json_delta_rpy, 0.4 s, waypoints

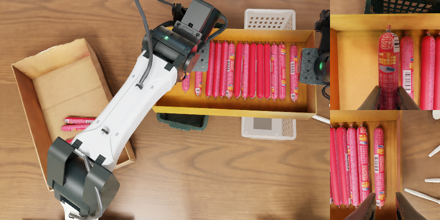R 386 -255 198, 34 -1 -94, -6 -100 -1, 20. L 434 14 159, 37 -5 -93, -8 -100 2, 16. Camera 144 -3 875, 21 9 -97, 2 -100 -9

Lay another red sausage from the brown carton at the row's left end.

{"right": {"position": {"x": 0.2, "y": 0.0, "z": 0.3}, "rotation": {"roll": 0.0, "pitch": -0.1, "yaw": 0.0}, "grip": 0.21}, "left": {"position": {"x": 2.7, "y": -4.1, "z": -37.9}, "rotation": {"roll": 2.0, "pitch": 2.8, "yaw": 0.6}, "grip": 0.11}}
